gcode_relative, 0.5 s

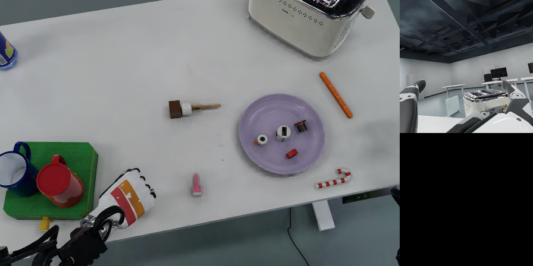R 465 -471 249, 78 35 52, 48 -86 -14, 105, tips -6 68 200, -8 195 211, -16 119 145, -37 124 145, -55 128 144. L 373 113 67, 32 14 -94, 49 -87 4, 16, tips -16 126 183, -11 171 183, 1 134 131, 21 141 129, 39 150 128. Camera 148 9 948, 37 -7 -93, -18 -98 0

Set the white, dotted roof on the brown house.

T2 G91 G1 X-0.6 Y-0.1 Z-7.4 A0.0 B0.0 C0.0 S0.0
